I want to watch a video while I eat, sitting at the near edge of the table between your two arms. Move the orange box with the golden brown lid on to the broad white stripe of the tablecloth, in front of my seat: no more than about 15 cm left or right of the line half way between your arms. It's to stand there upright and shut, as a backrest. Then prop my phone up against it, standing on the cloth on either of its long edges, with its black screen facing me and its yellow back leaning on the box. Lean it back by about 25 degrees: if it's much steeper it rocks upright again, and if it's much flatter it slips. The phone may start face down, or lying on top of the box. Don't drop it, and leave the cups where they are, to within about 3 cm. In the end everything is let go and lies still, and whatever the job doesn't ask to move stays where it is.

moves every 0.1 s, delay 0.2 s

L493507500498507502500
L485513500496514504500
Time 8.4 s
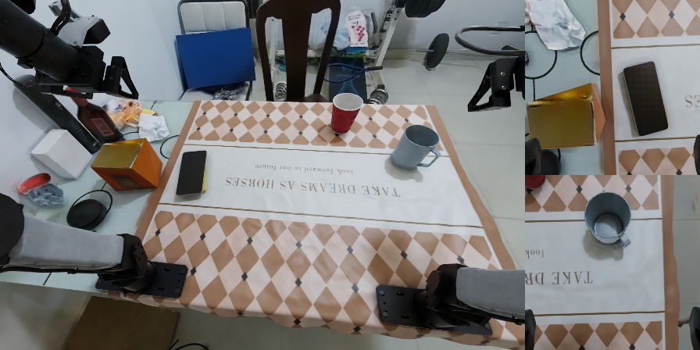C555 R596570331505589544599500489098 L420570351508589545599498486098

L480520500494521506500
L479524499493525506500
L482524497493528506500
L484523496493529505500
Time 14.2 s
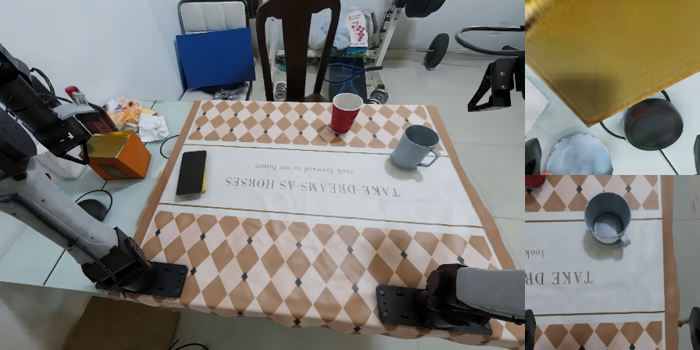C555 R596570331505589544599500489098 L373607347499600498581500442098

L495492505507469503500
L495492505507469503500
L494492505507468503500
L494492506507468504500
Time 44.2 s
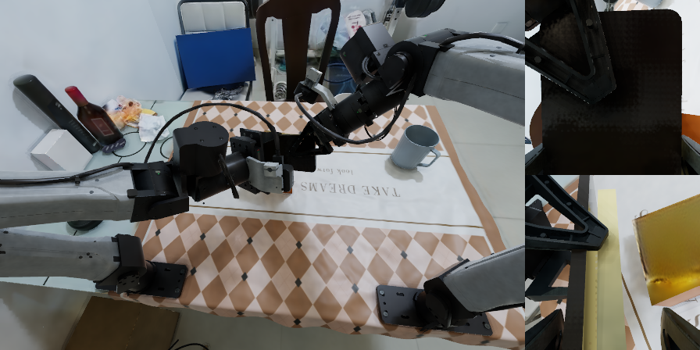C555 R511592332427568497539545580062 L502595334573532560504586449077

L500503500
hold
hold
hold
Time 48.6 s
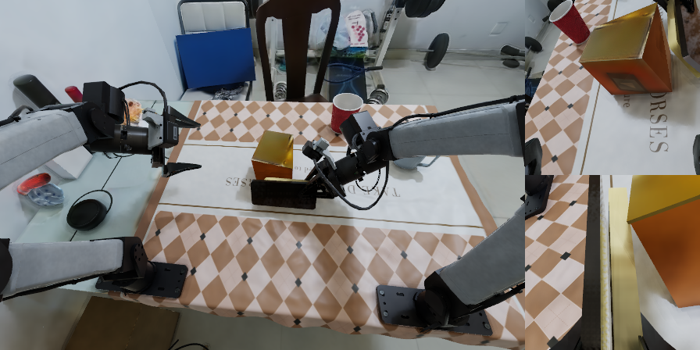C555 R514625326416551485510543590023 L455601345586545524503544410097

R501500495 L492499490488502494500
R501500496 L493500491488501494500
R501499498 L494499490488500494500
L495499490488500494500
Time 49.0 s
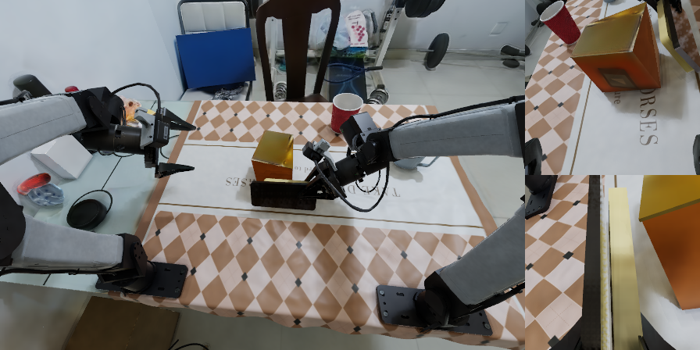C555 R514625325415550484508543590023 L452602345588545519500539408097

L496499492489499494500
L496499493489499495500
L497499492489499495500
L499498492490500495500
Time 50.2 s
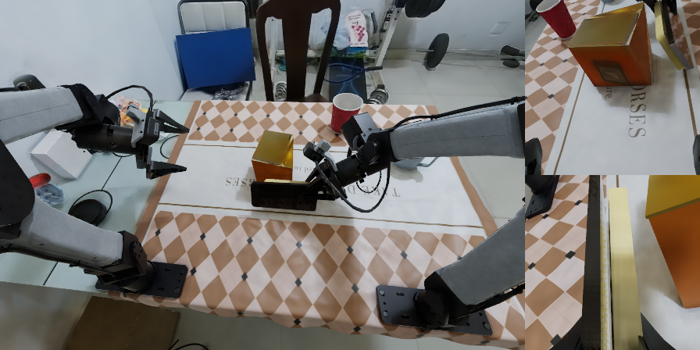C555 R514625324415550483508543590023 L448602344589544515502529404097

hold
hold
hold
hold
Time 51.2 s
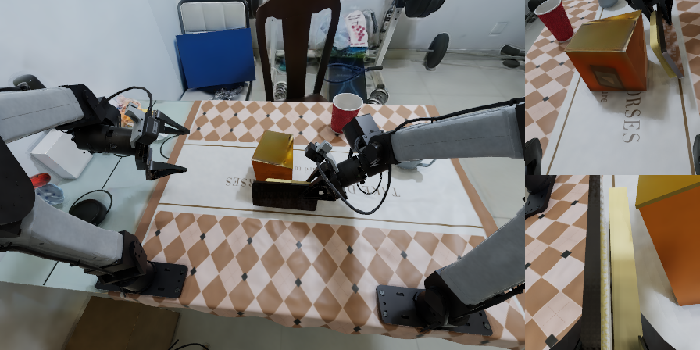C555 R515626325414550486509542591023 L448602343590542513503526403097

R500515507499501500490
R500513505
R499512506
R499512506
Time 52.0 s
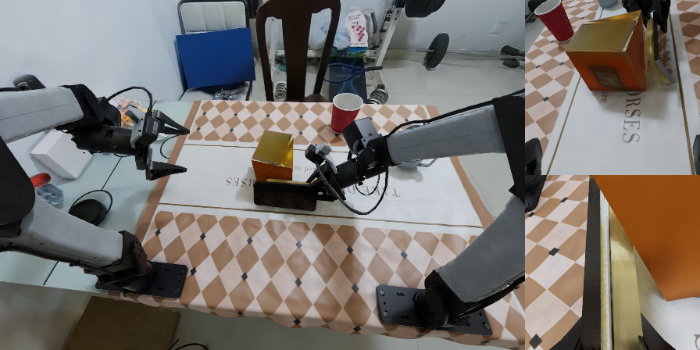C555 R515630327414550487510542590023 L448602343590542514503526403097

R499506504
R498506504
R498504503
R499501503
R499500503
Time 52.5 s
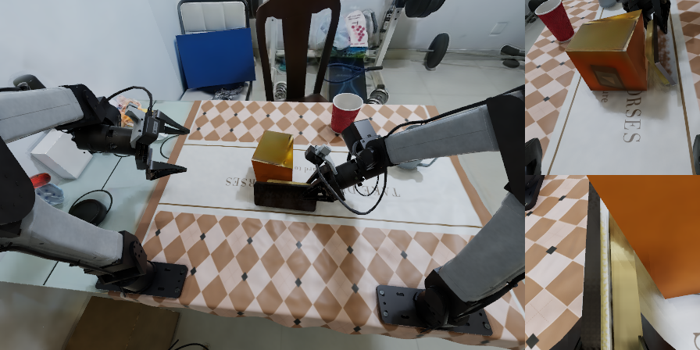C555 R515631327414549486510543590023 L448602343590542514502526403097

R499500503
R499500502
hold
hold
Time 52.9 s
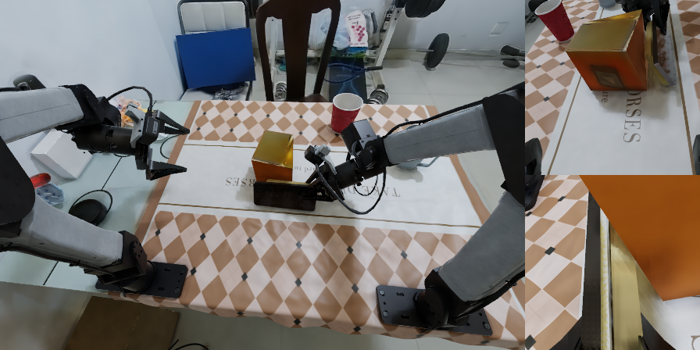C555 R515631328414549486510543590023 L448602343590542514502526403097

hold
R500500500501500500519
R500500500501501500519
R501500500500501500515
R502503498
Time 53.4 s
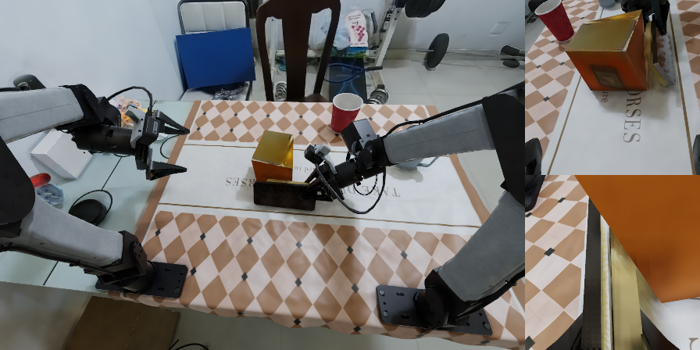C555 R515631328413548487509542590033 L448602343590542514502526403097

R503504497498501497500
R503504497498501497500
R503504497498501497500
R503504497498501497500
R515497499
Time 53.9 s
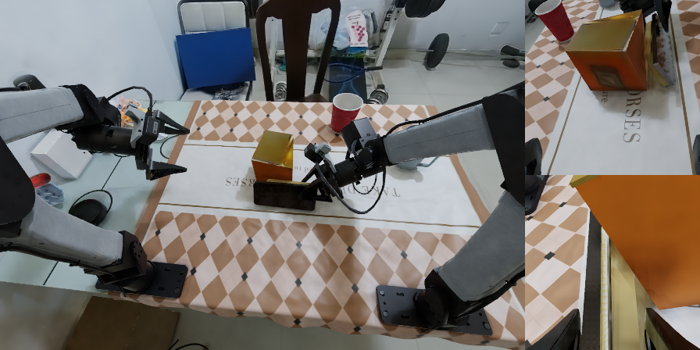C555 R514630329413547487508540591041 L448602343590542514502526403097

R528489502
R537482504
R536477505
R526481499502497501500
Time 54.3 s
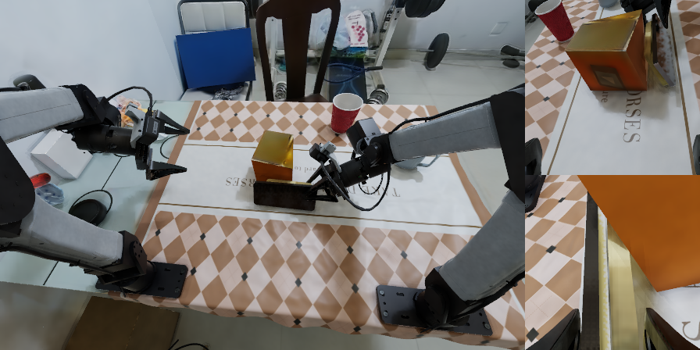C555 R519629329413549488512543590041 L448602343590542514503526403097

R521484494500496501500
R518486493500496501500
R516486495500496502500
R514488496500497502500
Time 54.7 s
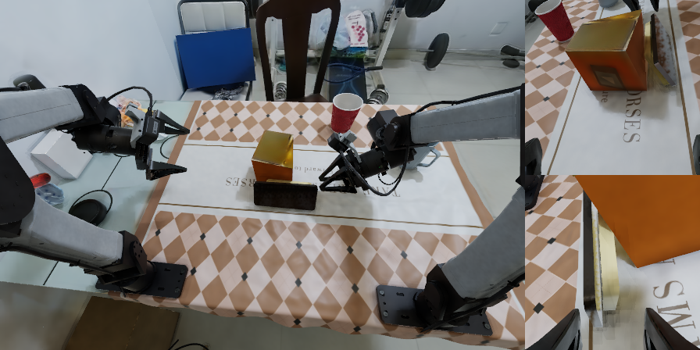C555 R529624331414550490513541590041 L448602343590542514503526403097

R511490496500497501500
R509493496
R508494497
R508494498
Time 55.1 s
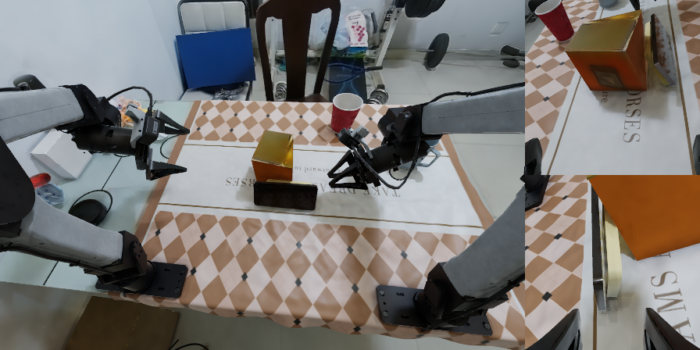C555 R533621331414550489512540591041 L448602343590542514503526403097

R509495499
R507496499
R505499498
R502502497497499500500
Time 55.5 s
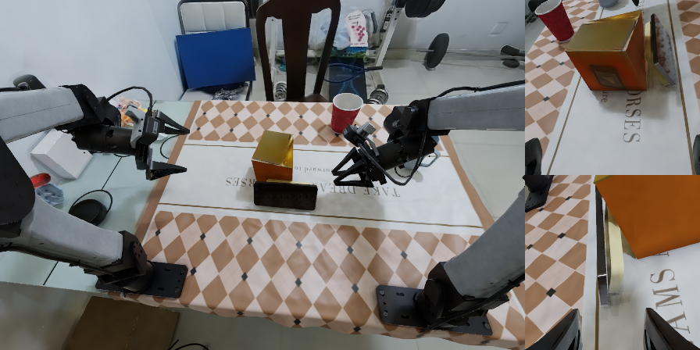C555 R536619332414549489511539591041 L448602343590542514503526403097

R501502497497499500500
R501503498
R501503498
R501503499
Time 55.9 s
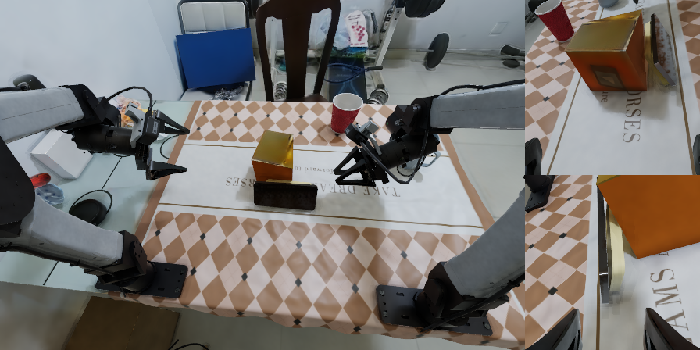C555 R536618331414549489510539591041 L448602343590542514503526403097

R501502500
hold
hold
hold
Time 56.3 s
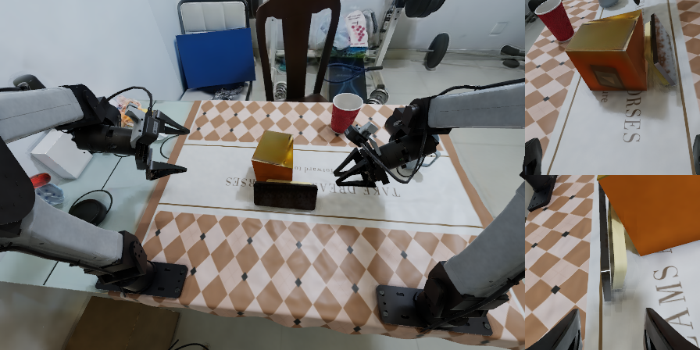C555 R536619331413549487510541591041 L448602343590542514503526403097

hold
hold
hold
hold
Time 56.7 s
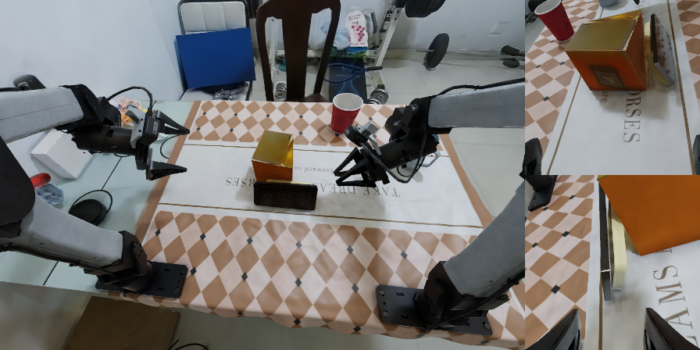C555 R536619331414549487510541591041 L448602343590542514502526403097

hold
hold
hold
hold
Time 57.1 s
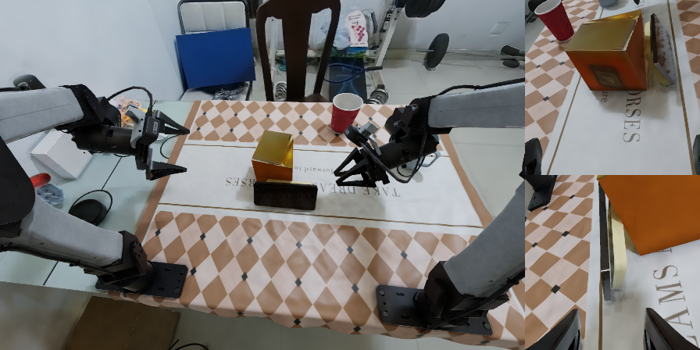C555 R536619331414549487510541591041 L448602343590542514502526403097

hold
hold
hold
hold
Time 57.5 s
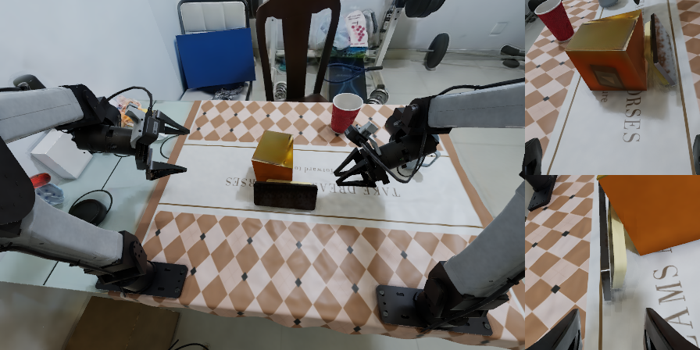C555 R536619331414549487510541591041 L448602343590542514502526403097

done
